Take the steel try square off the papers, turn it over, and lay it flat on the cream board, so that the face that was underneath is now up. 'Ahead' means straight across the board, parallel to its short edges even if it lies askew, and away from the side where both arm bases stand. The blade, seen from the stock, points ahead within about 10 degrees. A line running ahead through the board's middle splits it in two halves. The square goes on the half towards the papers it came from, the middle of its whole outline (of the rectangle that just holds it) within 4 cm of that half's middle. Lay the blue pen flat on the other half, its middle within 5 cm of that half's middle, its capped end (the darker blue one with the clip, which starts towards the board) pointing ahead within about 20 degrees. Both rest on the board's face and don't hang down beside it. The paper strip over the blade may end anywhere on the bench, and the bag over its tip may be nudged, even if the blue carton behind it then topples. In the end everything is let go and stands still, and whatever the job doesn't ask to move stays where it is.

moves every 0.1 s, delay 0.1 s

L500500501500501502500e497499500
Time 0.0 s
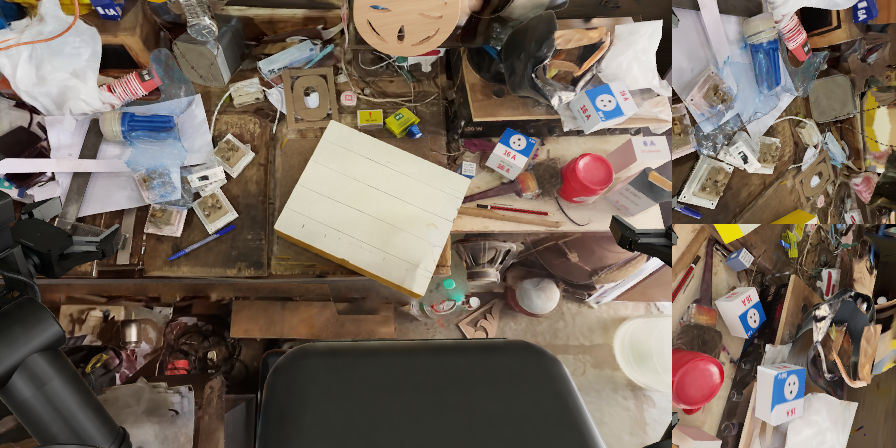C574 R620656305471556578593498536107e599648192 L407661305534559573591498459106e432654201

L499502505499505506500e488496500
L497505511499511512500e476492501
L495509514498516518500e466487502
L495513515497520523500e458481502
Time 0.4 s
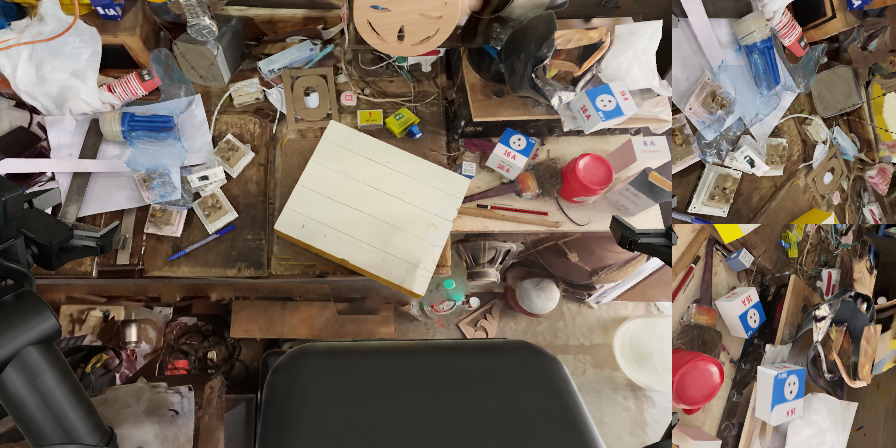C574 R620656305471556578593498536107e599648192 L405663309534565568584512446106e424650201

L495517515495523526500e452475504
L494522511494526527500e449469506
L492526506493529528500e449463508
L489531498491529527500e452458510
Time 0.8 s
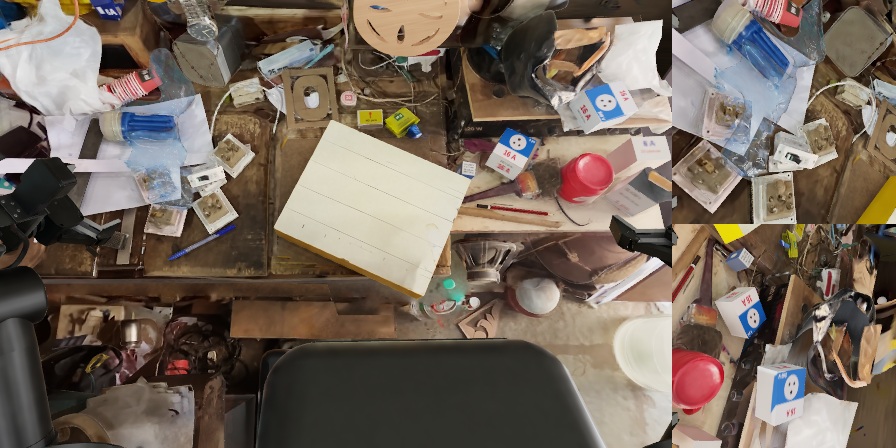C574 R620656305471556578593498536107e599648192 L403670314528581551549534419106e406639204

L484532492489529526500e456455513
L479531485488528524500e462454514
L474527481488526521500e468455515
L472523478488522518500e475459514
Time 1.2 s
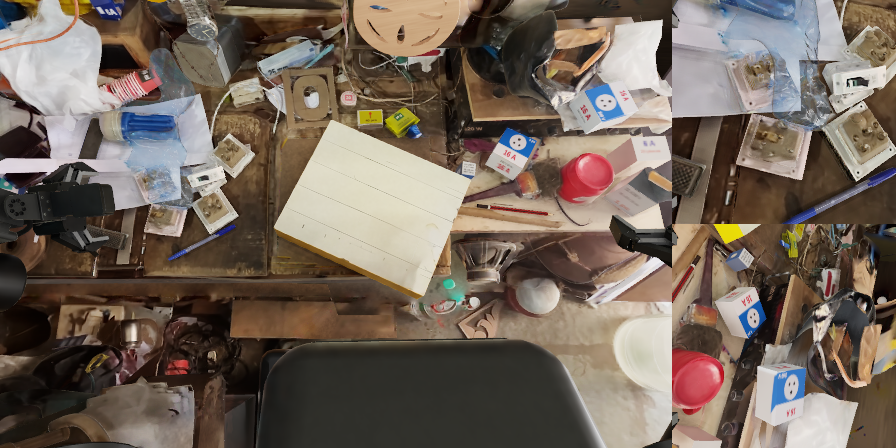C574 R620656305471556578593498536107e599648192 L397681311516594531506531405106e391624208

L473517478489518515500e482465512
L478511482491513511500e487473510
L485506489494507506500e493483506
L494503495498503502500e497493502
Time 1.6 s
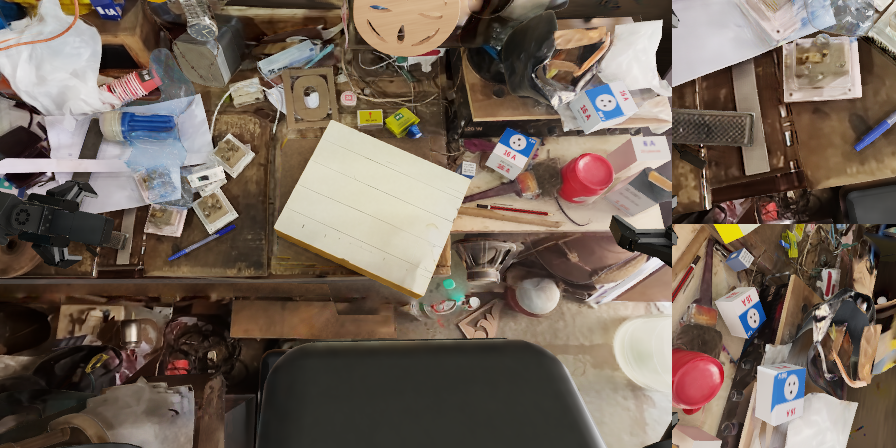C574 R620656305471556578593498536107e599648192 L388687303503599515478515404106e384611212

L499501498
hold
hold
hold
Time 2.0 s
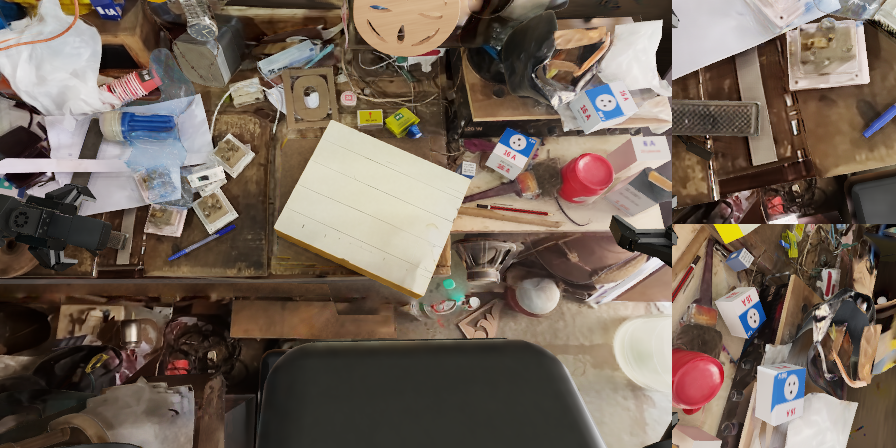C574 R620656305471556578593498536107e599648192 L387687302503599515477515404106e383610212

hold
R497500500500499500460 L502502500500500500460
R495500499501499501460 L503504499500500500460
R490500498501497501460 L505507498500500500460
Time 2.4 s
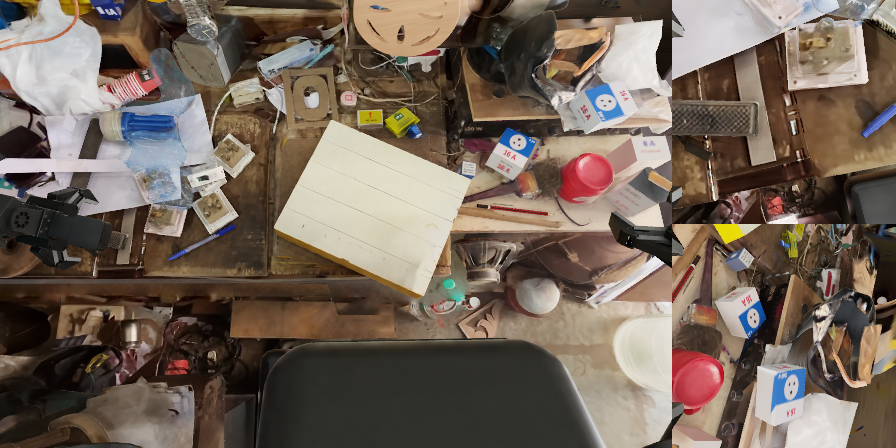C574 R620656305471556578593498536078e599648192 L388688302503599515477515404079e384610212

R487500497502496501480 L507509498500500500469
R486500497502496501493 L508511497499500500482
R486501497501497502500 L508510498499501500492
R485500498502496502500e501496491 L508509499
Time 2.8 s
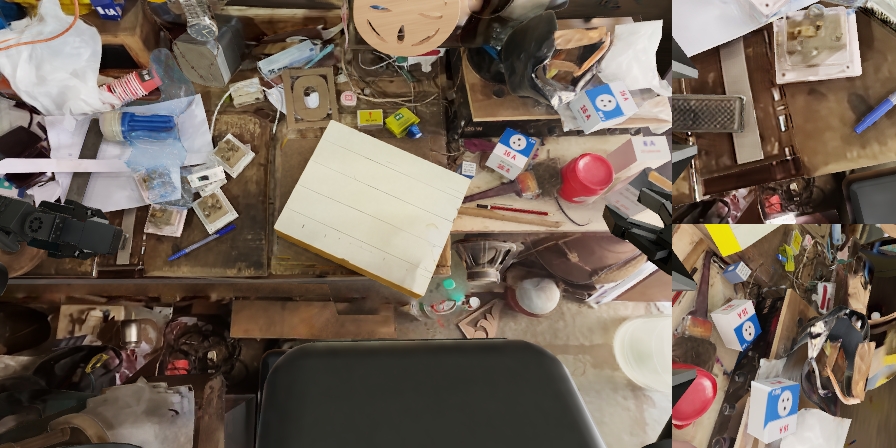C574 R615656304466554577591498541059e597648190 L390692301503599513477514404049e384611212

R485500498502496501500e502495489 L508509499
R487502496501496500500 L508509498
R486500497501496501500 L507509498
R486500497501496502500 L505508500
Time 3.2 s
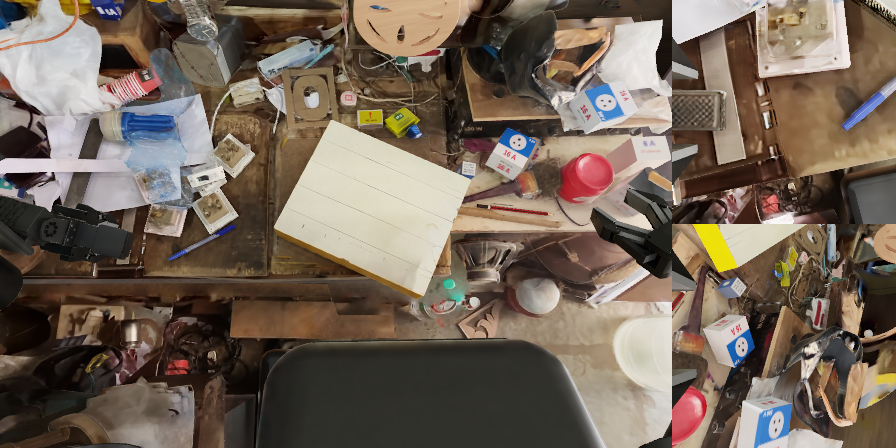C574 R610656303462551577589498545058e597647187 L393695300503599513476514404049e385613212

R485500497502496502500 L503508501
R486501497502496502500 L500506502
R485501497502496502500e503494489 L500504502
R486500497502497501500e505493489 L500502502500500500460
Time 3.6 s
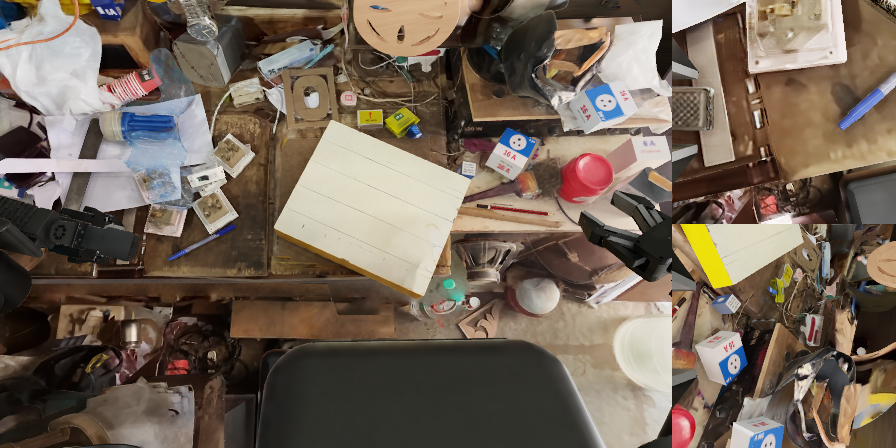C574 R604656302456547576586500550058e595647185 L394698300503599513476514404049e386615212

R487502495500496500500 L500501501500500500460
R486501497501496501500 L500500501500500500464
R486500498502496501500 L500500500500500500469
R485500497502496502500 L501498499500500498469
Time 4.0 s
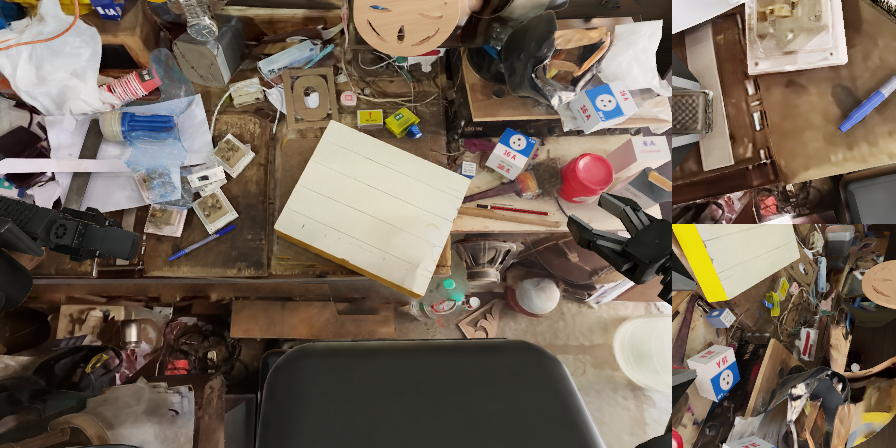C574 R599656301452545575584499555058e596645182 L394698301503599513476514404032e386615213

R485500497502496502500e504494491 L502496498499500497469
R485500497501496502500e507492490 L502494496498499496490
R487502496500496501500 L503492495498498495490
R487501497502496501500 L503493493498497496490
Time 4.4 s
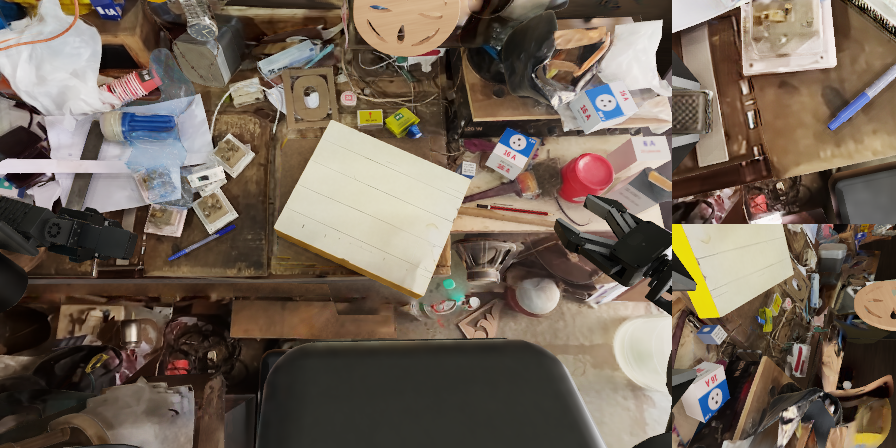C574 R593656300447542573581500559058e597644180 L396696299509599512479513403032e385614212

R486500497502496501500 L504496490499497498490
R486501496501497502500e503494493 L503498487499497499490
R486501497501497502500e506493493 L502499484
R486501496501496501500 L500499484498498500490
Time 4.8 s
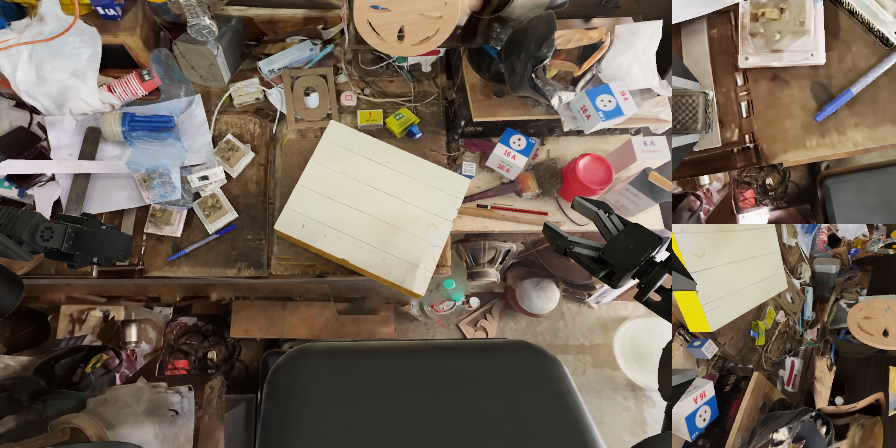C574 R589655299443539572578500562058e597643178 L397695296511599511482513402032e385614209

R485500497502496501500 L500500485498498500490
R486500497502496501500 L500499485498498500490
R486501497502496501500 L499499485
R486501497501496501500e506494495 L499499485499499501490
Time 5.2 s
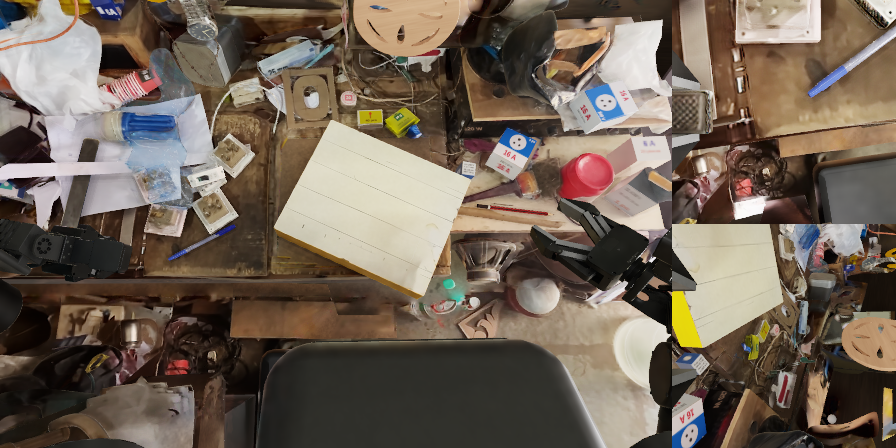C574 R583655298438536570574498567058e597641176 L397694289511599509485510402032e386613203

R486502496501496502500e508493495 L498499485498499501490
R487502496501496501500 L499498485
R487502497501497501500 L498498486498499500490
R487501497502496501500 L498498485
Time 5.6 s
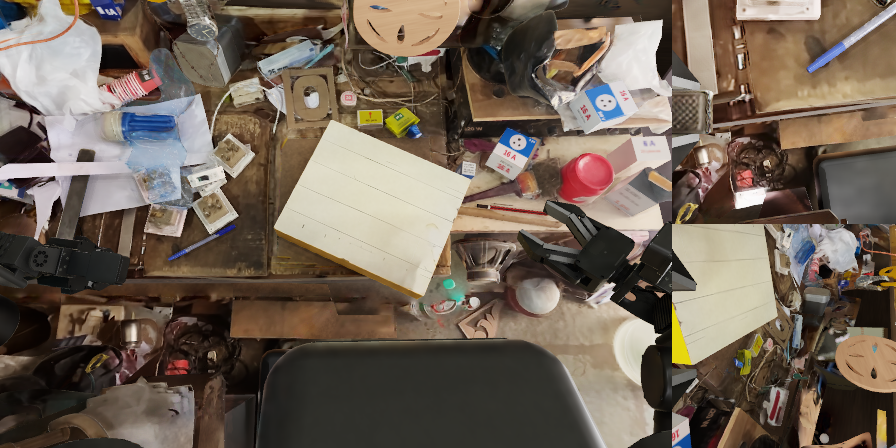C574 R578655297434534567571499570058e598640175 L396693284510599507486508401032e386613199

R487501497502496501500 L498498486498500500490
R487502497501497502500 L498498485
R486501497501497502500e505496498 L498498485498499501490
R486501497501496501500e507495498 L499498485
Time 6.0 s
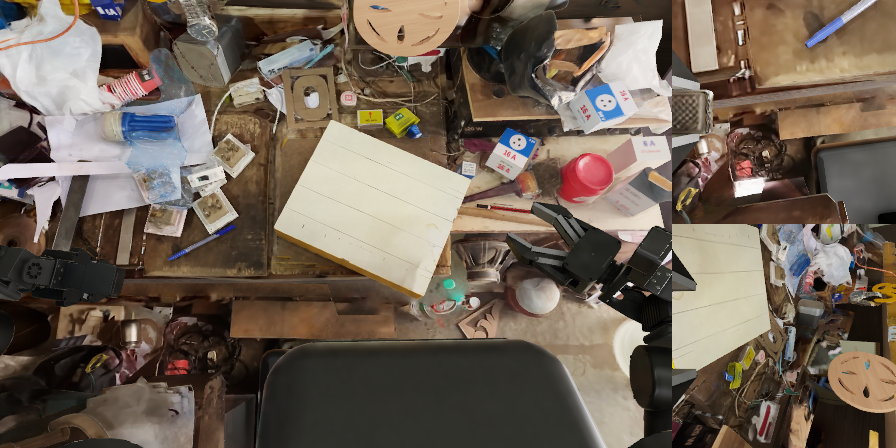C574 R572655296430530565567498574058e598640175 L395693277509599504487505401032e388613194

R487502496501496501500 L499498486499499500490
R487502497501496502500 L498498486498499500490
R487502497501496501500 L498498485
R487501497502496501500 L498498486498500500490
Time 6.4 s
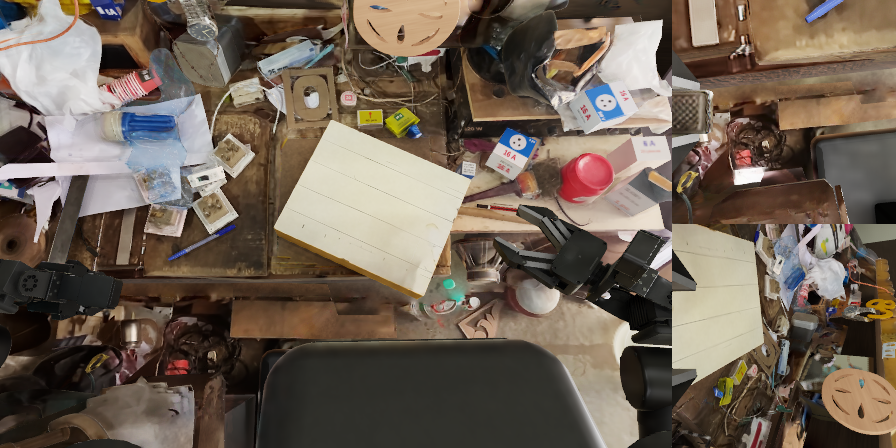C574 R567655294426528561563498577058e599640175 L395692272509600502488503401032e389613189

R486500497502496501500 L498498485
R487501498501497501500 L498498486499499500490
R487500498502497502500 L499498486
R487498498502496502500e505499501 L501494490501500499490
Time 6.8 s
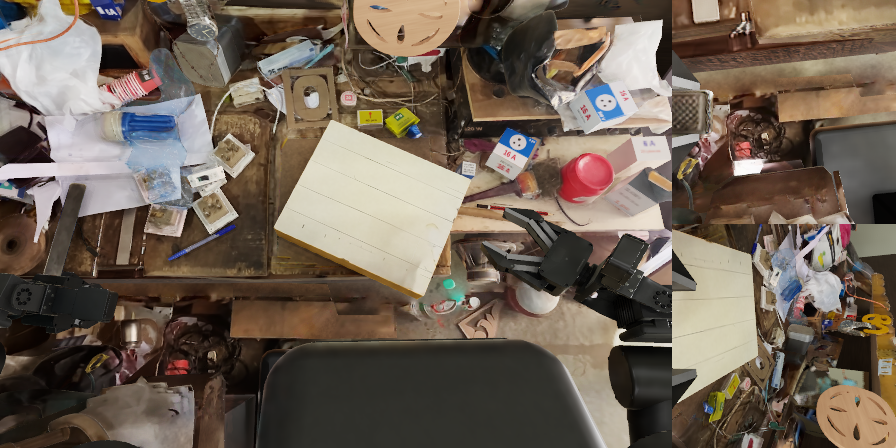C574 R561655293422525558559496580058e599640175 L395691266510600500489501401032e391613184

R488497498501496501500e506498502 L502491494504500497490
R489495498501497501500 L504488497506500494490
R488492498502497501500 L505487499508501493490
R488491498502496501500 L504487500508501494490
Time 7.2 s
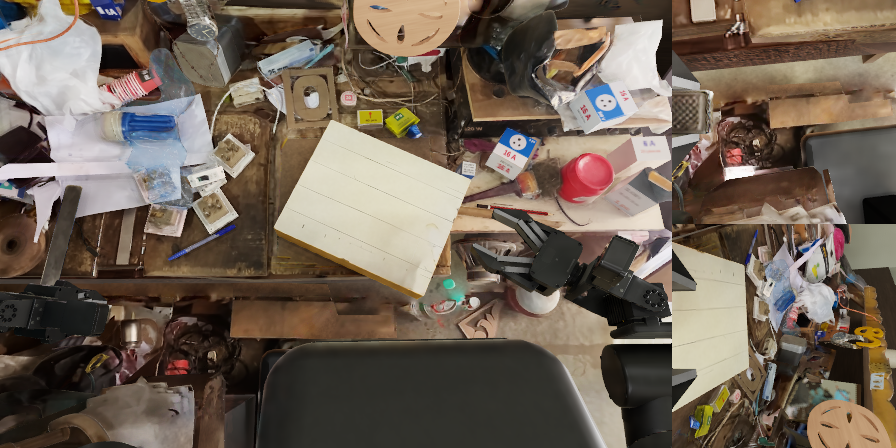C574 R557653292420522555556496583058e600640176 L397687265517598508487510401032e394613179

R488491498502496501500 L503487499508500494490
R489491499502497501500 L503486500508500493490
R489491498502497502500 L503487500508501493490
R488491498502496502500 L503487500508501494490
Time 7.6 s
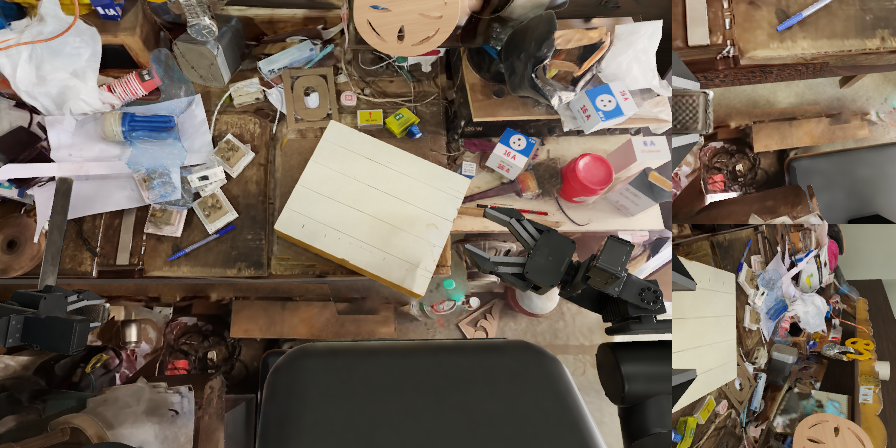C574 R553651292417520552553495585058e600640177 L399682265525595518487521403032e397614175

R488491498502496501500 L504487500508500493490
R491492499502497501500 L503489500507500494490
R493494499 L501492500505500496490
R496497500 L500496500
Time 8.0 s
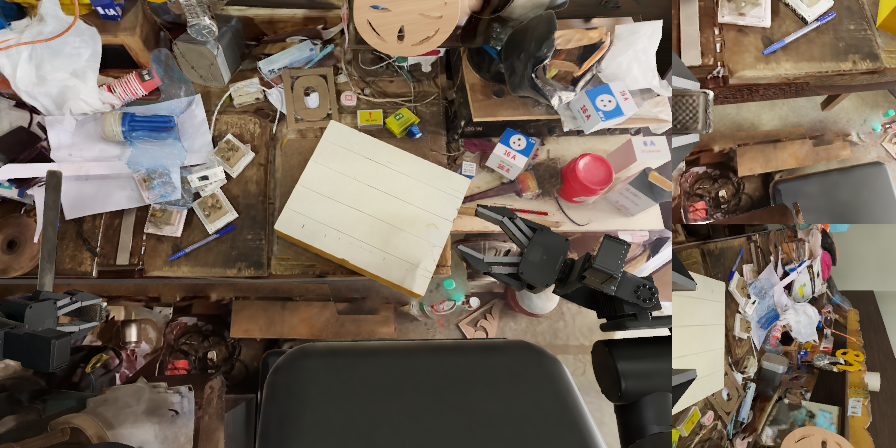C574 R550648291415518549549494587058e600641178 L401677265534590527488532406032e399614172

R498498500
hold
hold
L505499502501500499490e500501500
L518499505501501493490e501506503
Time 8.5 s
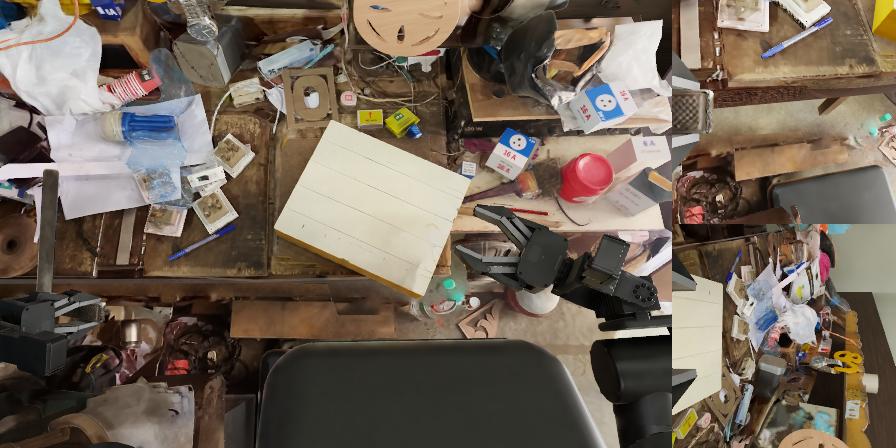C574 R549647291415517549549494587058e600641178 L401677265535589528489534407032e400615171

L537498509502503486490e502512508
L553494515503505480490e503519513
L566488518504507474490e504524517
L574480520504508470490e505527522
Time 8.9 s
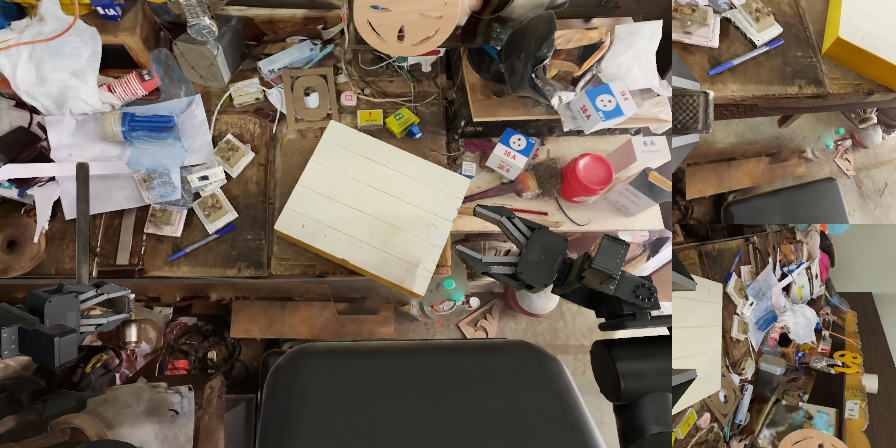C574 R549647291415517549549494587058e600641178 L421674270560574529494540409032e401621176

L577471520504509467490e506528525
L577462518505511465490e507528529
L573455515504513465490e508527532
L566450512503514465490e508526535
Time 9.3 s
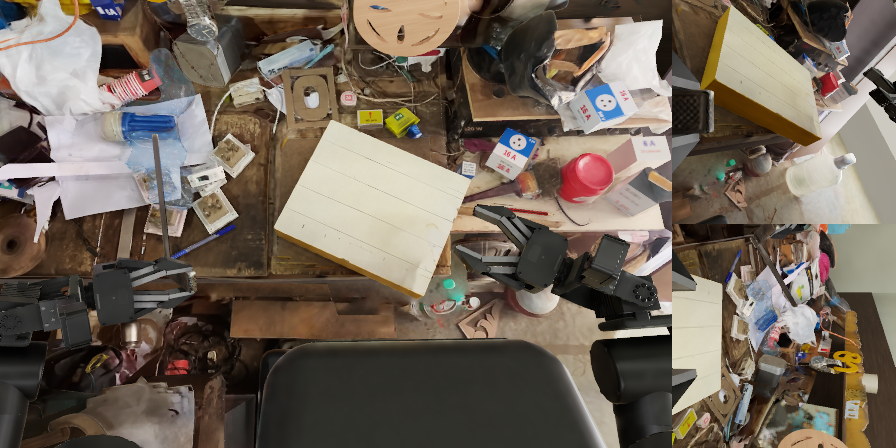C574 R549647291415517549549494587058e600641178 L452659277592533521504546411032e403631186

L557447509503514466490e508523536
L547449506502514469490e508520535
L538452504501513472490e508516534
L529457503501513475490e507513532
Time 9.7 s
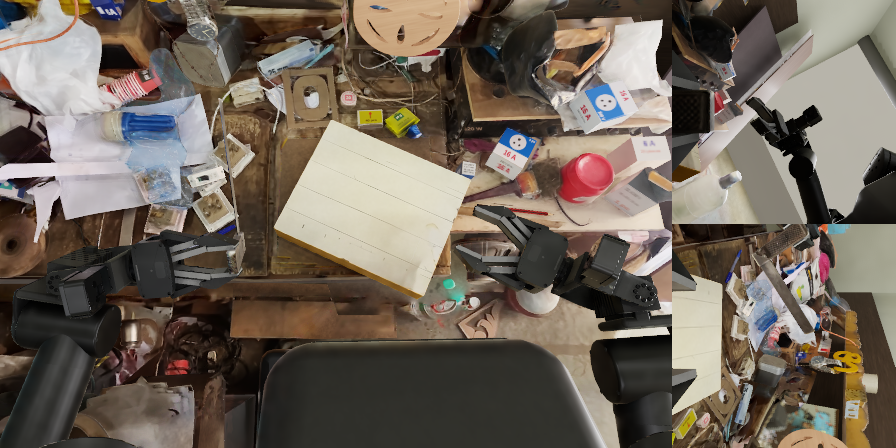C574 R549647291415517549549494587058e600641178 L470640280600492505508545411032e406638197

L522463502500512479490e507510529
L517471502500509484490e506507524
L511479501500507489490e504504518
L506488501500505493490e502502511
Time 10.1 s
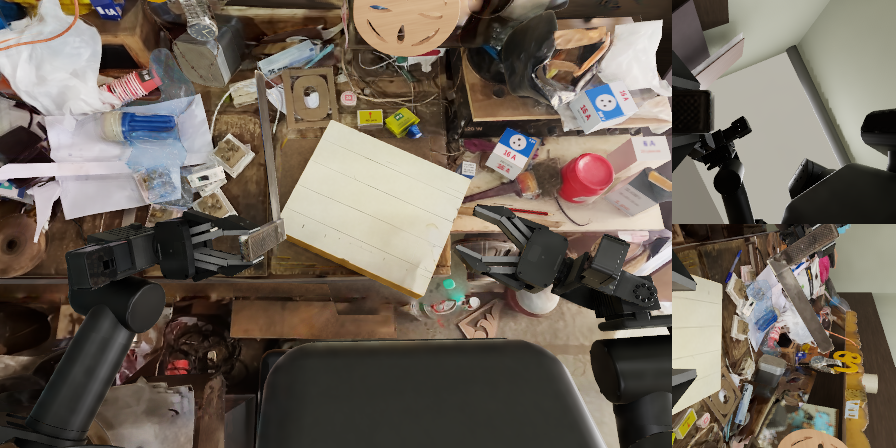C574 R549647291415517549549494587058e600641178 L478626281592463491508542410032e408642208

L503495501500502497490e501501505
L502498500
hold
hold
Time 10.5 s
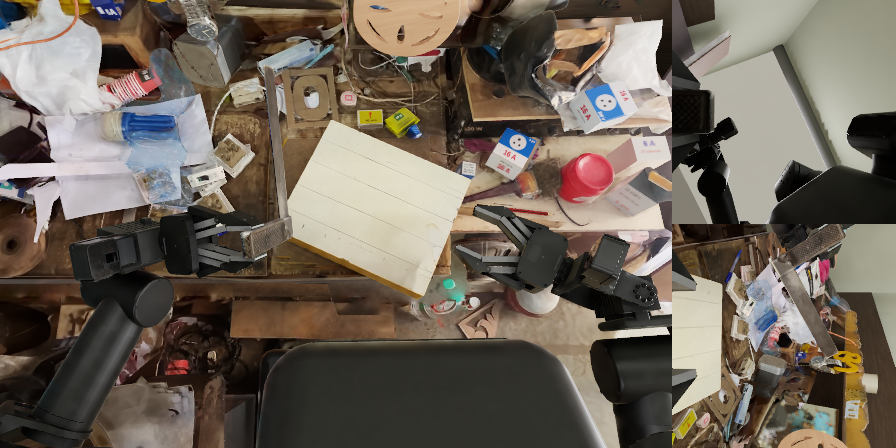C574 R549647291415517549549494587058e600641178 L478624281591460489508542409032e409643210

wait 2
R489500499502497502500
R479499498504494504500
R471501497506491506500
R466500497507490507500
R468501498505491506500
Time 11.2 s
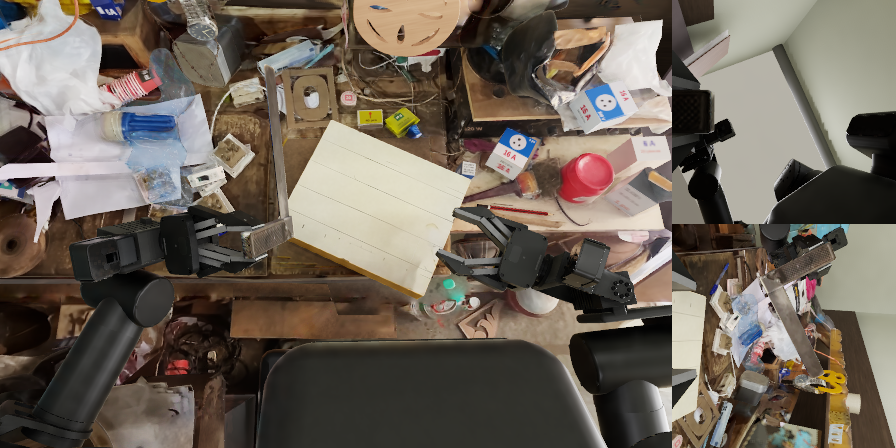C574 R540646289409508541541490591058e598644181 L479624281591460489507542409032e409643210

R468500498506491506500
R466500498507490507500
R468500498506491506500
R468500499506491506500e495509522
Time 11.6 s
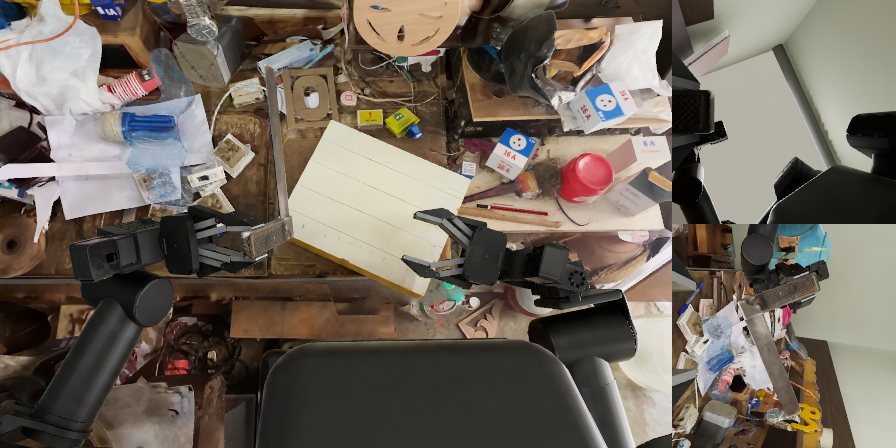C574 R525646288404495527528485595058e593649189 L479624281591460489507542410032e409643210

R465500498506490507500e494509525
R468501498506491506500
R468500498506491506500
R465500498507490507500
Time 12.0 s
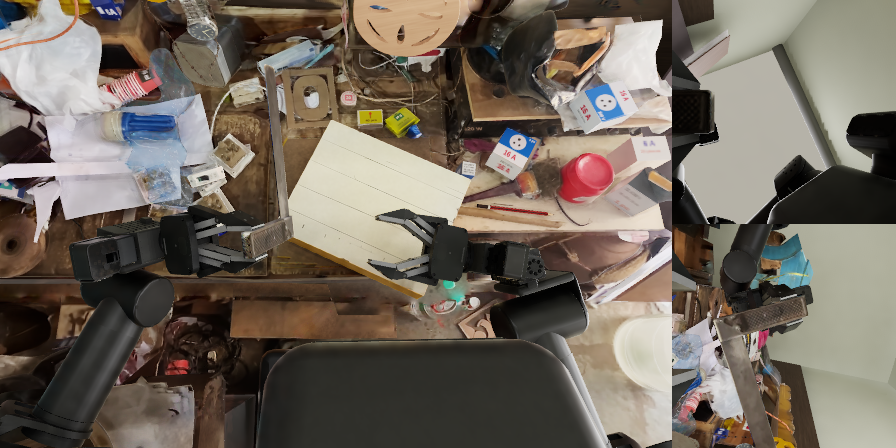C574 R512646286402484513517478596058e589653199 L479624281591460489507542410032e409643210

R468499498506491506500e493506529
R468497499506491506500e495505533
R466496497507489506500
R471495499506491506500
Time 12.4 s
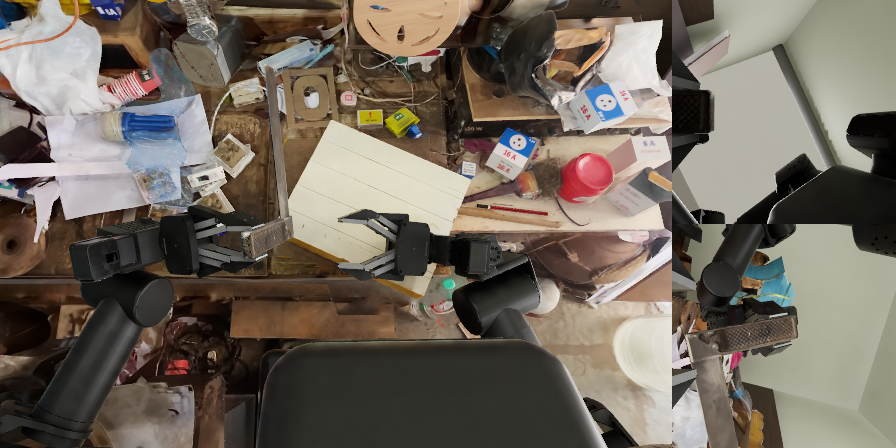C574 R498645285403474498505470595058e584655211 L479624281591460489507542410032e409643210

R472487501507490507500e488501536
R469480502508488508500e488498545
R469478502508489506500
R472479502507491506500
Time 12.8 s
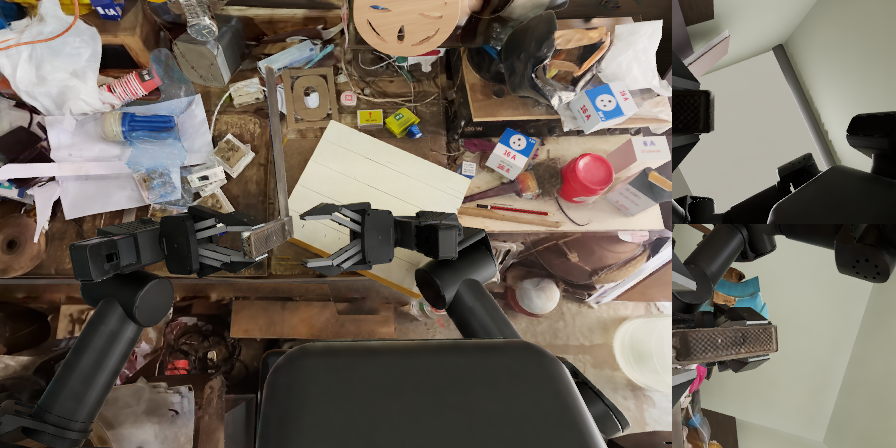C574 R488639285407466483497462593058e578656222 L479624281591460489507542410032e409643210

R482486501504495504500
R489493502e508495518
R496499501e515496513
R499503498
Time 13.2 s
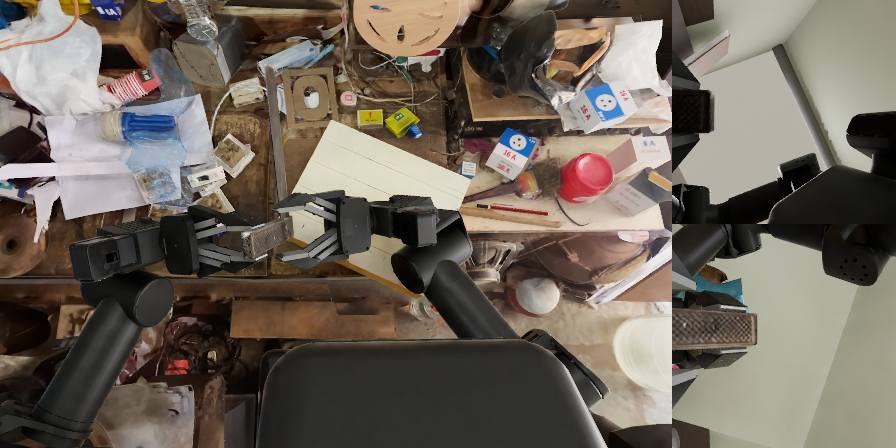C574 R482633285411462476494458590058e574655231 L479624281591460489507542410032e409643210

hold
hold
hold
R500501500500500500460
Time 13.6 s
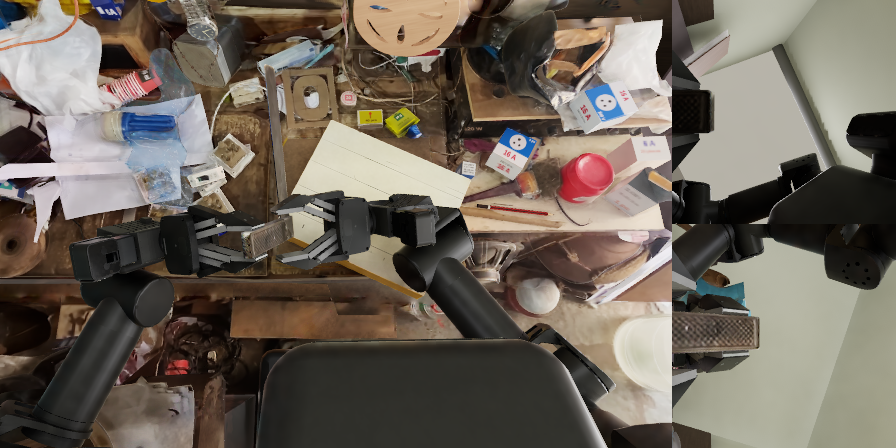C574 R481634285410463475493458590058e575654232 L479624281591460489507542410032e409643210

R500501500500500500460
R500501500500500500460
R500500499500500499469
R500500499500500499469
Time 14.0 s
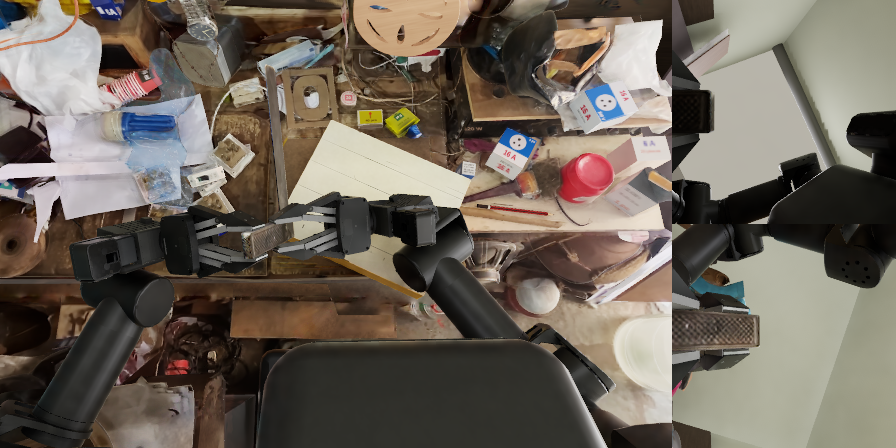C574 R482634285410463476493458590032e575654232 L479624281591460489507542410032e409643210

R500500500500500500469
L499501500500500500540
L499500500500500500540
L500500500500500500540
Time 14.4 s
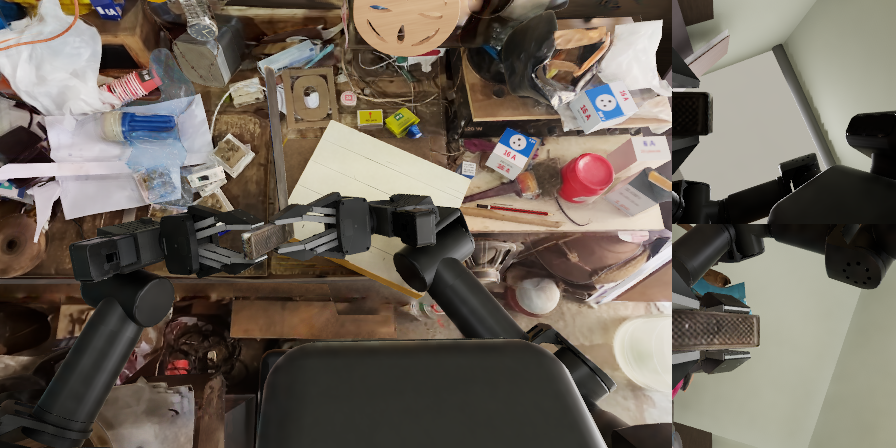C574 R481634285410464475492458590032e576654232 L479624281591460489507542410055e409643210

L500501500500500501540
L500501500500500501527
L500501500500500500515
hold
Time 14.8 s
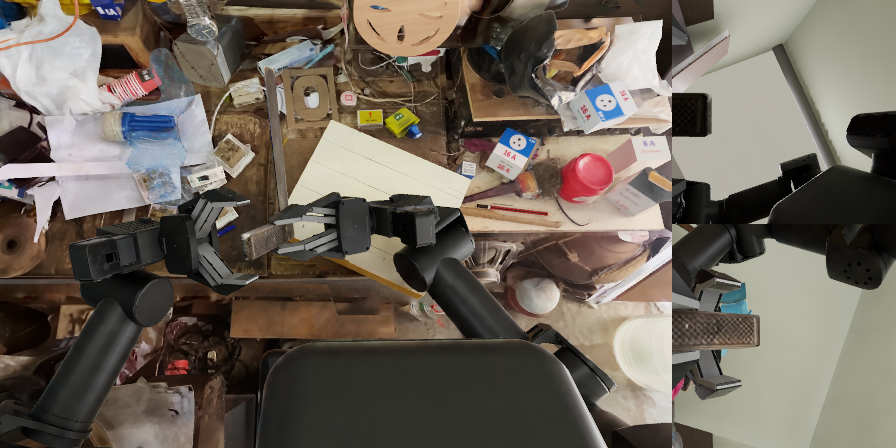C574 R481634285410464476492458590032e576654232 L479624281591460489507542410094e408643210

hold
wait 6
R506504500499501497490
R512508500497503495490
R520514500496506491490
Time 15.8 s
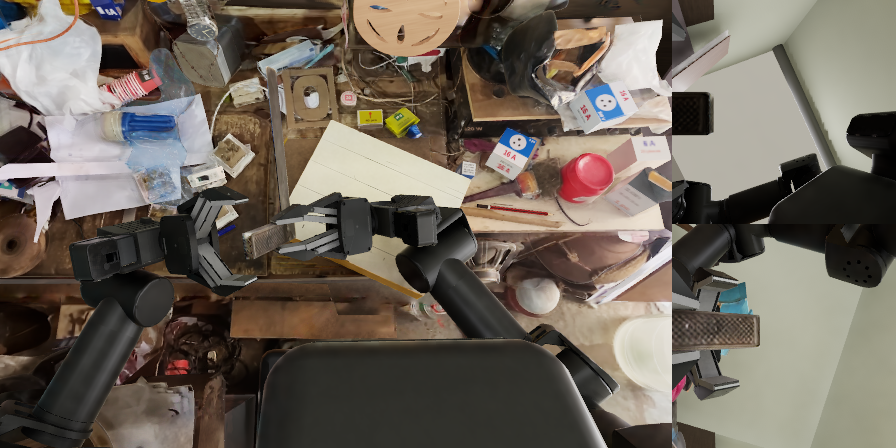C574 R483635285409466478493460591032e580654230 L479624281591460489508542410096e409643210

R525517499494507489490e543493484
R520518501493508487490e541491486
R510519502493507485490
R504516503493508486490
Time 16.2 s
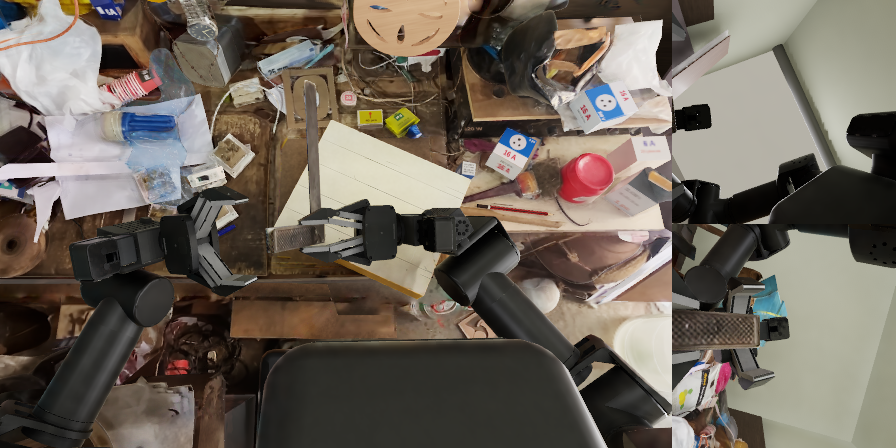C574 R490642287403480490497469595032e593652225 L479624281591460489508542410096e409643210

R503516506493509486490
R502516505493508486490
R502515505494508486490
R502515505494508486490
